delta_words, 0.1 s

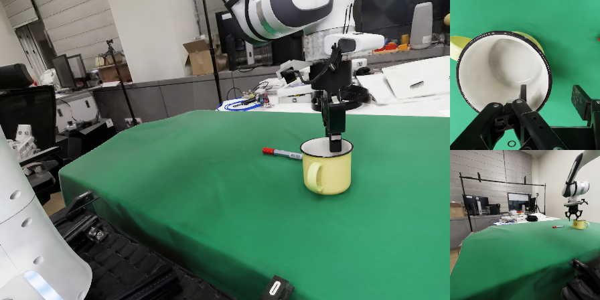R 189 231 510, -2 99 -12, 22 12 97, 54. Camera 306, -6 38 92, 99 17 0

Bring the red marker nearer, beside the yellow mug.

R left 17 up 54 away 27 tipaway 1 cw 7 open 5
